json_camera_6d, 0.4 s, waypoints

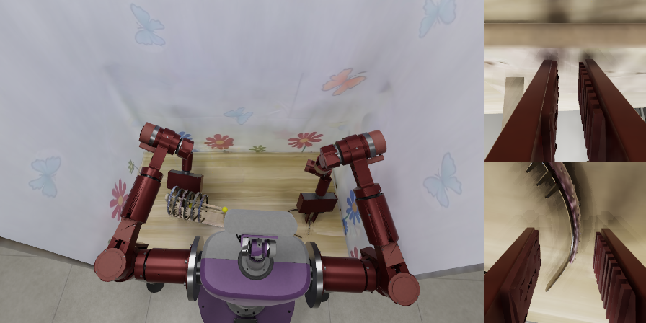R 323 277 1230, -10 79 60, 99 0 16, 27. L -288 208 1258, -14 96 25, 98 17 -9, 9. Camera 1231, 1 -49 -87
{"right": {"position": [0.323, 0.277, 1.230], "rotation": [-0.129, -0.611, 0.781, 0.987, -0.003, 0.161], "gripper": 0.027}, "left": {"position": [-0.288, 0.208, 1.258], "rotation": [0.130, -0.235, 0.963, 0.981, 0.169, -0.091], "gripper": 0.009}}

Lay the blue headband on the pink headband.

{"right": {"position": [0.314, 0.250, 1.194], "rotation": [-0.145, -0.627, 0.766, 0.983, -0.001, 0.185], "gripper": 0.026}, "left": {"position": [-0.288, 0.209, 1.260], "rotation": [0.134, -0.242, 0.961, 0.980, 0.173, -0.093], "gripper": 0.008}}
